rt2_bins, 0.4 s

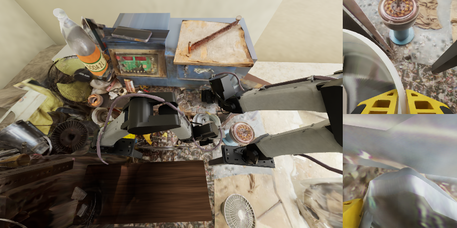R 308 -170 61, 72 3 -70, 11 -99 7, 71. L 112 -186 -75, 23 -63 -74, -97 -20 -12, 6. Camera -81 -2 586, 43 7 -90, 8 -100 -4

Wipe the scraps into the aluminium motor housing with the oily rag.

0 126 132 120 128 127 129 97 130 129 128 128 128 145 255
